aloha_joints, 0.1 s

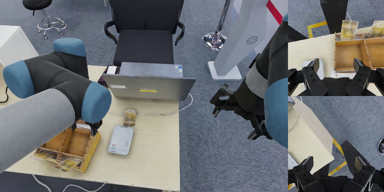R joints -203 -118 116 -88 -91 17, 322 -244 320, -1 -1 -100, -64 -77 1, 85. L joints -206 -92 117 -94 -97 169, 354 195 171, -38 5 -92, 23 97 -4, 71. Camera 112 -34 719, 58 4 -81, 5 -100 -1
[-3.595, -1.605, 2.045, -1.634, -1.688, 2.953, 0.83, -3.544, -2.054, 2.021, -1.536, -1.584, 0.289, 1.00]

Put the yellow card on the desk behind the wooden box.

[-3.520, -1.608, 2.063, -1.471, -1.681, 3.103, 0.85, -3.544, -2.054, 2.021, -1.536, -1.584, 0.289, 1.00]
